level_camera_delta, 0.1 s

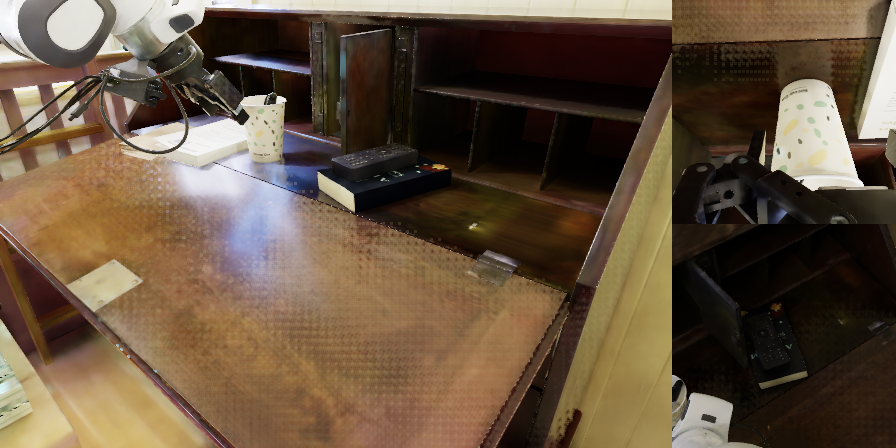R -188 198 770, 42 79 44, -73 0 68, 84. Camera 281, 0 47 88, 100 1 0

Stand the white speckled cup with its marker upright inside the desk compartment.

R522519522501501500499
